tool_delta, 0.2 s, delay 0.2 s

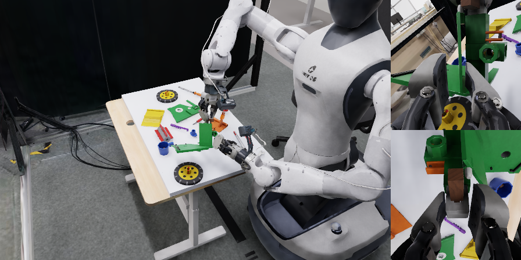R 51 771 1025, -11 94 -34, -87 -25 -41, 24. L 87 805 936, -73 -16 66, 54 46 71, 16. Camera 971, 0 63 78, 100 0 0

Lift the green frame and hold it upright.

R500500500500500500476 L498501507500500500499
